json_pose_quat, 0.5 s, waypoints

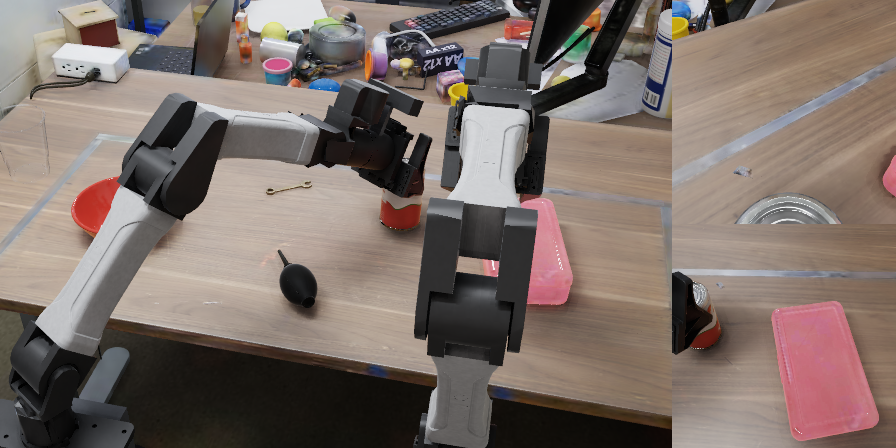R 336 -246 222, 72 0 -69, 2 -100 2, 73. L 548 -99 78, 73 -46 -50, -54 -84 0, 64. Camera -643 -268 896, 78 18 -60, 23 -97 0
{"right": {"position": [0.336, -0.246, 0.222], "rotation": [0.007, 0.920, 0.012, 0.393], "gripper": 0.073}, "left": {"position": [0.548, -0.099, 0.078], "rotation": [0.139, 0.832, -0.242, 0.480], "gripper": 0.064}}

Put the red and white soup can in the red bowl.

{"right": {"gripper": 0.074}, "left": {"position": [0.554, -0.099, 0.148], "rotation": [0.143, 0.822, -0.234, 0.498], "gripper": 0.024}}
